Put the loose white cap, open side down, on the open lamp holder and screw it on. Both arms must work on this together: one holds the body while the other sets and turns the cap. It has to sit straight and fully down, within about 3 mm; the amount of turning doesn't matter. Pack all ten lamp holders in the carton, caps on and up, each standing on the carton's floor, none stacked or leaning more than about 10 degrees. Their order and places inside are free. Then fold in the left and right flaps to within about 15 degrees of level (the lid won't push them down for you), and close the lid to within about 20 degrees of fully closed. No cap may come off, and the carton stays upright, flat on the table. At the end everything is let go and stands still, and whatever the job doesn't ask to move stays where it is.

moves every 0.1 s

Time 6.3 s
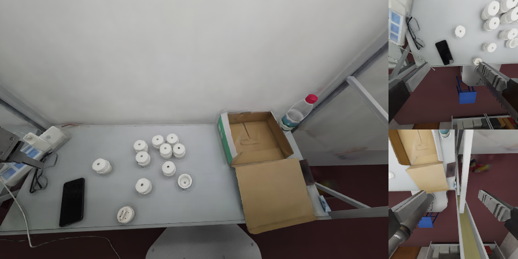C557 R622547287499600500600501503078e673481248 L412577278504600501600496502077e373534235

R504501500e501500499
R513502499499500498500e504499496 L502500500
R527503496497501496500e507497493
R540505492495502495500e512497488
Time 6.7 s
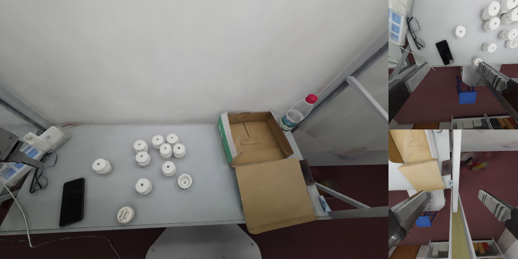C557 R630549285503600496600497502078e676480245 L412577278504600501600496502077e373534235

R551507487493503495500e516498483
R558509480491504495500e519499479
R562511472489504496500e521501475
R562513462487504499500e523503472
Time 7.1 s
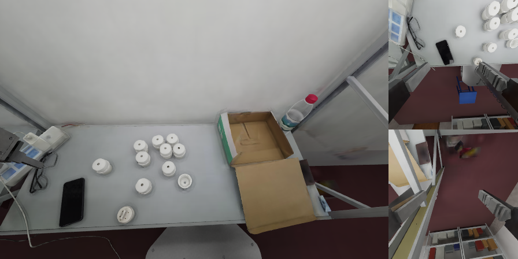C557 R657554275509598481600490498078e684481236 L412577278503600501600496502077e373534235

R559515452485505502500e523507469
R552518443483504505500e523511468
R542521436482503508500e521515467
R530523431482503513500e520520466
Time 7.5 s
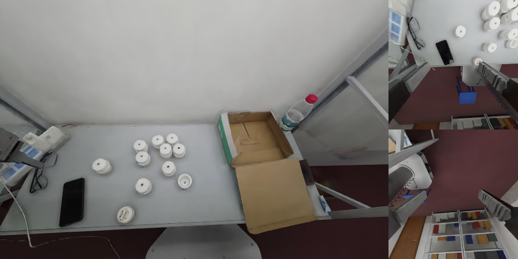C557 R677561253502591458600496496078e694485224 L412577278503600501600496502077e373534235

R517524428482503517500e518524466
R503524429483501521500e514528468
R491522432485500524500e511532470
R480520436486500526500e507534473
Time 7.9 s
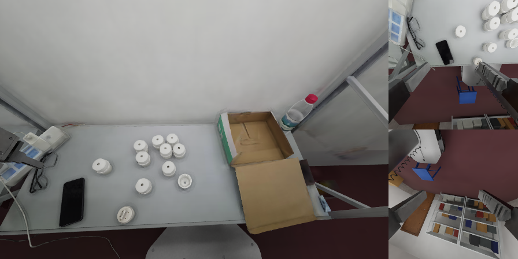C557 R679573218473570433595529492078e701500209 L412577278503600501600496502077e373534235

R472518442487499528500e504535478
R468514449489498529500e502538481
R463510460493497530500e498538485
R464506465493497527500e495534487
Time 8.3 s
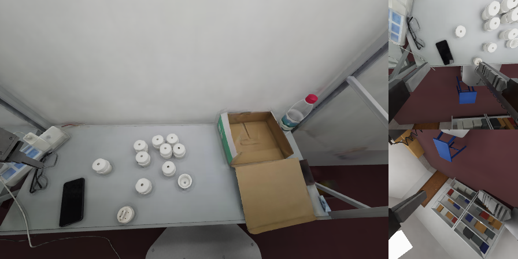C557 R665578196452540422575565487078e701515200 L412577278503600501600496502077e373534235

R467504472495497525500e494531491
R472501478497498521500e493526493
R478499484497498517500e494520495
R485499489498498513500e495515499
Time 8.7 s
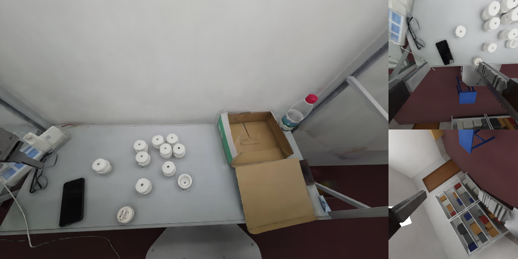C557 R654579186446519418552584485078e699526197 L412577278503600501600496502077e373534235

R492500495499499507500e497508499
R498500499e499502500
hold
R502499501
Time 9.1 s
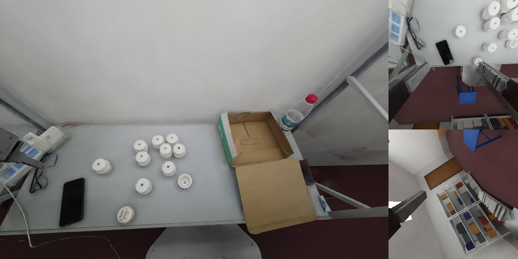C557 R653579185445516418549586484078e698528197 L412577278503600501600496502077e373534235

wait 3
R499501501501501501500e500500500
R491506502504502504500e499503498
R482513505508503507500e497507497
R473518508511505511500e495511496
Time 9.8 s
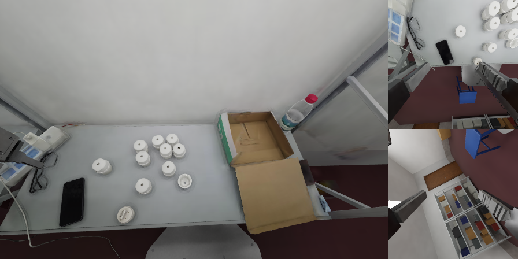C557 R647583187441518421541591490078e697530196 L412577278503600501600496502077e373534235

R463521511514507514500e494515494
R455522515518509516500e492517492
R448523520521511518500e490520491
R442522526522513519500e487523492
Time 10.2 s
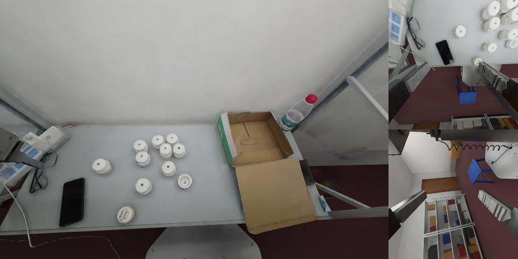C557 R626593193425520437515598513078e693538193 L412577278503600501600496502077e373534235

R437518532523514519500e485525492
R434514537525516518500e483525491
R433509542526518517500e481525490
R434504546525519515500e478526491
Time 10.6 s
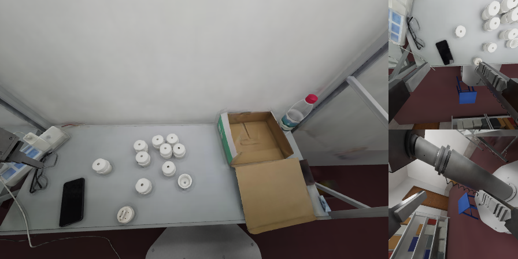C557 R596598209407514465495587549078e685549188 L412577278503600501600496502077e373534235

R437500550525520513500e476526492
R442496552524521511500e475525492
R447493553521522509500e473523493
R452491553519522506500e472522494
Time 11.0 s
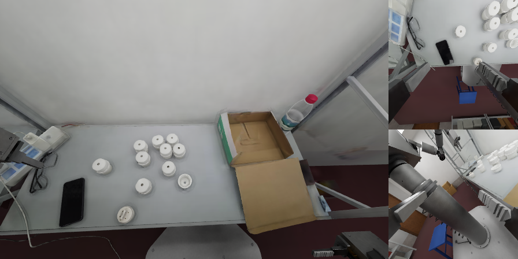C557 R570596232400505501503563578078e674560184 L412577278503600501600496502077e373534235

R458490551517521503500e471521495
R463491547514519502500e471519496
R468492542512518500500e471517497
R472493538510516498500e473514497
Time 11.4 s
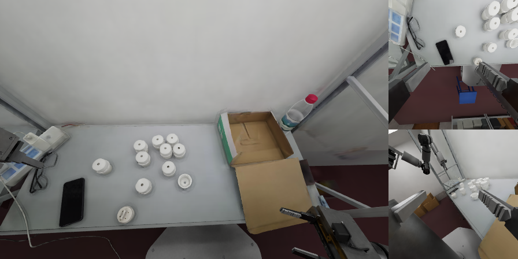C557 R554593251404499530526544586078e662568182 L412577278504600501600496502077e373534235

R476495533507514497500e474513498
R479495527505512497500e476510498
R482497522504509497500e478509499
R485498517503507497500e482507500
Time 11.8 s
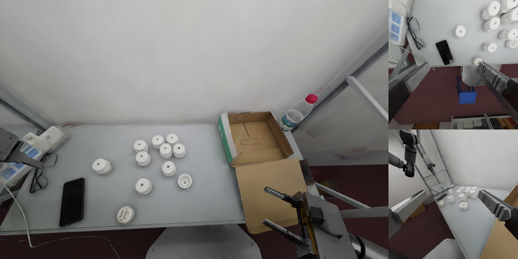C557 R544591262411500545542535583078e652572181 L412577278504600501600496502077e373534235

R488498512502506497500e486505500
R491499508500504498500e490503500
R495500505e494502501
Re498501500
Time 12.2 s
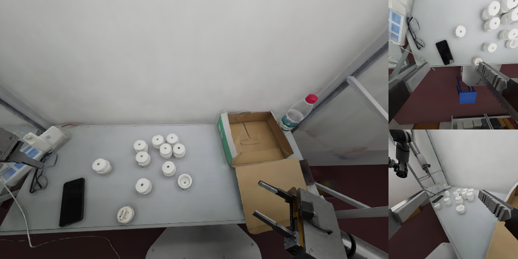C557 R541590265413502549547534582078e648573181 L412577278504600501600496502077e373534235

hold
hold
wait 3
L507503500501500500500
L513505500503499500500
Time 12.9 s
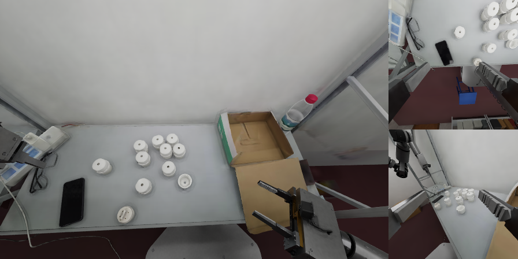C557 R541590265413502549547534582078e648573181 L414578278503600503600497502077e374535235

L528511500506499500500e504500504
L541517500508499501500e511503508
L553522500510499501500
L562524501512499501500
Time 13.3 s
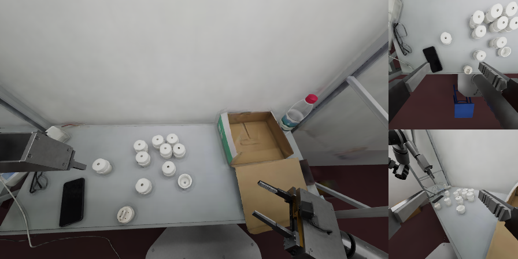C557 R541590265413502549547534582078e648573181 L433586279501599517600498505077e383541237

L564525499513499501500
L564525499513499500500
L564526499512499500500e572551474
L564527499512498501500e584557452
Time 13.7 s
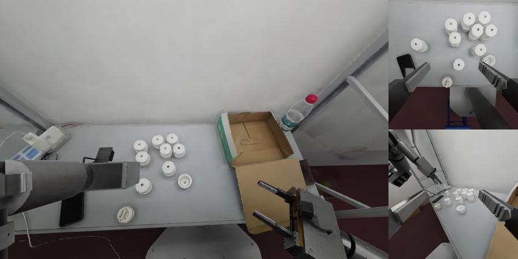C557 R541590265413502549547534582078e648573181 L461597281498593536600499507077e410558233

L564528496512496500500
L564528496512497500500
L560531497512498501488e559517446
L555535497513498500488e548507454
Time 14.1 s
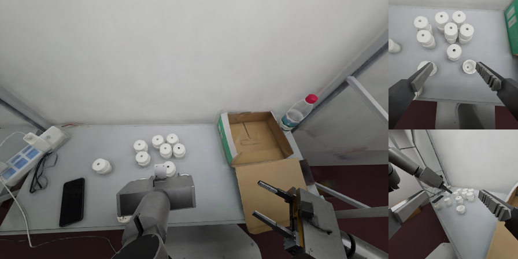C557 R541590265413502549547534582078e648573181 L485609281495586551599500511068e437569214

L540538498511498500500
L526540500509499501500
L514529502506500501500
L507517501503500500500e509500489
